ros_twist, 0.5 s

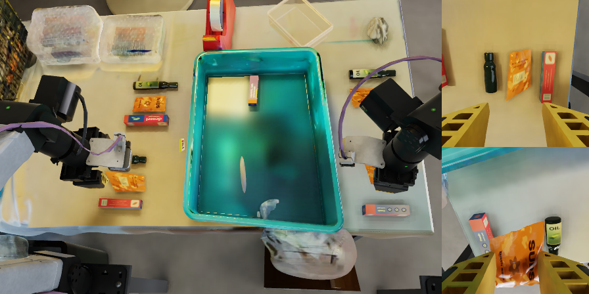R 226 -222 87, -2 5 -100, 99 -16 -3, 34. L 229 337 111, 0 -21 -98, -100 1 0, 48. Camera -1 0 846, 34 12 -93, 4 -99 -12

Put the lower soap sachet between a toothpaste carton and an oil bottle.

right_twist: {linear: {x: -0.013, y: -0.036, z: -0.074}, angular: {x: 0.02, y: -0.01, z: 0.17}}
right_gripper: {position: 0.031}
left_twist: {linear: {x: 0.000, y: 0.004, z: 0.020}, angular: {x: 0.04, y: 0.01, z: 0.00}}
left_gripper: {position: 0.050}
